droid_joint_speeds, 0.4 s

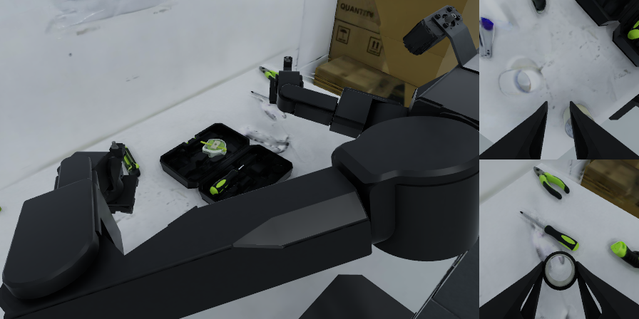R joints -38 12 33 -69 -4 -73 74, 555 -289 77, 42 -50 -76, -76 -65 0, 50. L joints 72 -59 -90 80 76 -23 -57, 478 346 118, 18 -19 -96, -71 -70 0, 34. Camera -56 514 708, 53 -52 -67, -70 -71 0

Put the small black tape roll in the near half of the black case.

[0.19, 0.03, 0.13, -0.49, 0.17, 0.23, 0.24, 0.91, 0.00, 0.00, 0.00, 0.00, 0.00, 0.00, 0.00, 0.65]
